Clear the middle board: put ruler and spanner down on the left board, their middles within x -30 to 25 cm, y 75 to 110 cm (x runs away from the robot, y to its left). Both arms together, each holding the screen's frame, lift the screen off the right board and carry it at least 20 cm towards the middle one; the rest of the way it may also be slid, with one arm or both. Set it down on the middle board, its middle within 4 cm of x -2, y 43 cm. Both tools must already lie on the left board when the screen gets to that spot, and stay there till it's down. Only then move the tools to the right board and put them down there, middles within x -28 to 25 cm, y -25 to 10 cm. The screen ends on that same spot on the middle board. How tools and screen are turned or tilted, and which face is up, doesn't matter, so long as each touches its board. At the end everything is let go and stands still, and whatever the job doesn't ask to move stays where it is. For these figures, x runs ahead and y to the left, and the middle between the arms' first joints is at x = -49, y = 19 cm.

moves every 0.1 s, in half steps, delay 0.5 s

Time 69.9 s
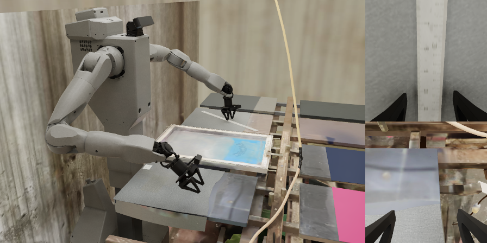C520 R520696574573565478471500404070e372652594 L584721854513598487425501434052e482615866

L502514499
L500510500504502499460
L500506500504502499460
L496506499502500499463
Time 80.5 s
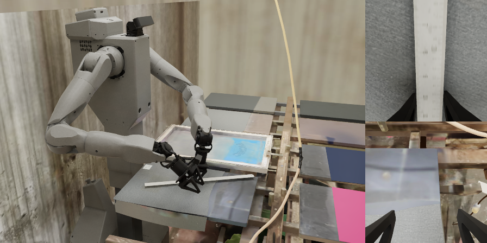C520 R520696574573565478471500404070e372652594 L516721633483599496482501598050e511648742

hold
hold
hold
hold
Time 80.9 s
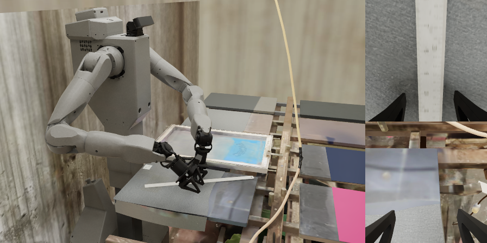C520 R520696574573565478471500404070e372652594 L516721633484599496482501598054e511648742

L500486500
L500472500
L500454500501500502527
L504444501500500500527
L509436501499500498515
L508438506
L513448519
L518456532
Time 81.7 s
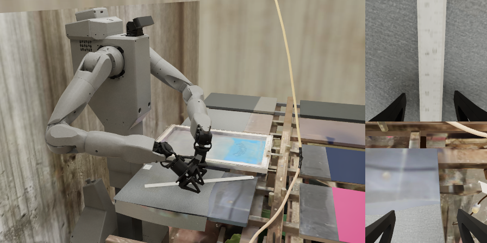C520 R520696574573565478471500404070e372652594 L514717633482598496483501598066e512647742

L519474536e530474536
L519490529e525476529
L516496520
L510496516
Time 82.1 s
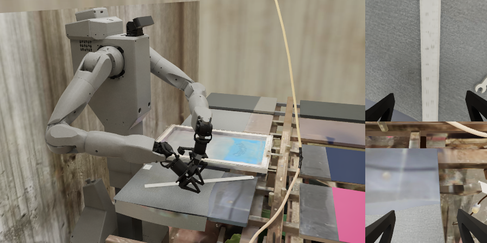C520 R520696574573565478471500404070e372652594 L515705634482598495483502599080e516643745

L507498514
L508500516
L508500516
L506500511e512486511
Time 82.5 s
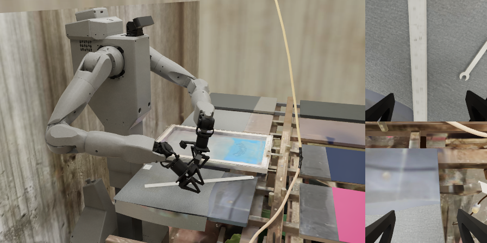C520 R520696574573565478471500404070e372652594 L518702639482598496483501598080e520640750

L504500505e510484505
L505498502
L506494498
L504496501
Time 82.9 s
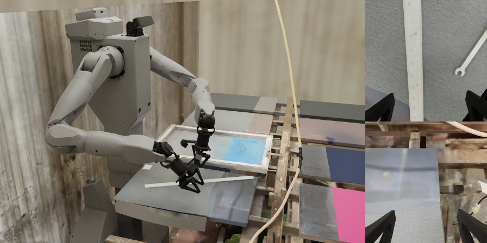C520 R520696574573565478471500404070e372652594 L519702642483598495483502599080e521640752

L503496501
L504496499
L502498499
hold
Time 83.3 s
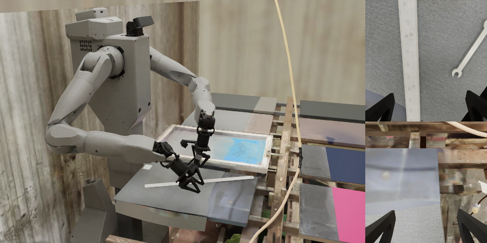C520 R520696574573565478471500404070e372652594 L518703643482598496483501599080e522639753

hold
hold
hold
hold
hold
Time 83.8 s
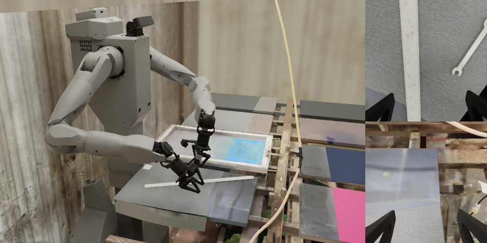C520 R520696574573565478471500404070e372652594 L519702643482598496483501598080e522638753

hold
hold
hold
hold
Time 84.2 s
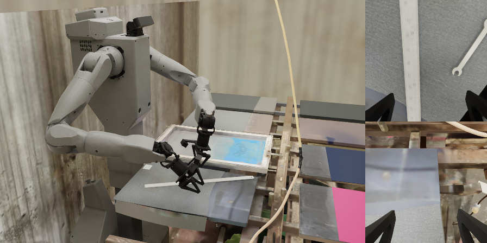C520 R520696574573565478471500404070e372652594 L519702643482598496483501598080e522638753

hold
hold
hold
